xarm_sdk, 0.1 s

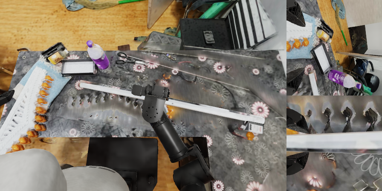R 399 -263 22, 11 -19 -98, 98 -17 14, 46. L 382 437 254, 75 -34 -57, -40 -92 1, 92. Camera 194 -162 854, 26 1 -96, 4 -100 0
right.set_servo_cartesian([399.3, -263.0, 21.5, 171.7, 9.5, 79.0])
right.set_gripper_position(423)
left.set_servo_cartesian([382.2, 436.9, 253.8, 179.2, -55.6, -23.1])
left.set_gripper_position(850)

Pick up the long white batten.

right.set_servo_cartesian([399.1, -260.9, 22.6, 171.6, 9.4, 79.2])
right.set_gripper_position(3)
